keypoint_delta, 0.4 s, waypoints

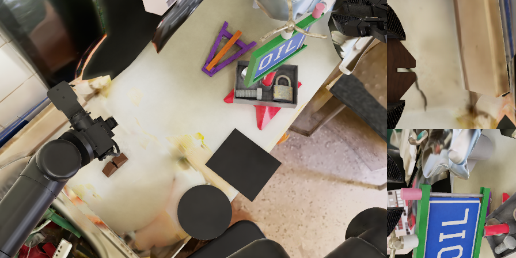R 298 683 464, -58 59 55, -68 2 -74, 29. L -253 975 302, -22 93 30, 79 -1 62, 72. Camera 1040, 0 95 31, 100 0 0

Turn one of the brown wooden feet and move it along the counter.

R500500500503500503497500496 L499488475511500469557499559
